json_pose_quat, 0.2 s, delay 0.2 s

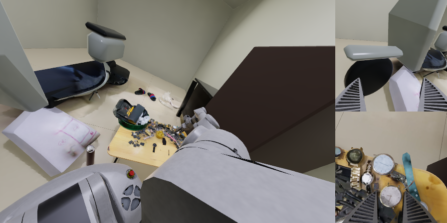R 216 -839 21, 23 -13 -96, -50 -87 0, 49. L 347 259 234, 94 -3 -34, 9 -94 32, 119. Base. Head -52 45. Camera 38 -29 653, 39 -77 -51, -66 -62 43
{"right": {"position": [0.216, -0.839, 0.021], "rotation": [0.036, 0.958, -0.254, 0.130], "gripper": 0.049}, "left": {"position": [0.347, 0.259, 0.234], "rotation": [0.105, 0.810, 0.129, 0.563], "gripper": 0.119}, "base": [0.000, 0.000, 0.000], "head": [-0.902, 0.793]}

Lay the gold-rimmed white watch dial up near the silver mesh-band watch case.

{"right": {"rotation": [0.035, 0.957, -0.257, 0.130], "gripper": 0.039}, "base": [0.000, 0.000, -0.001]}
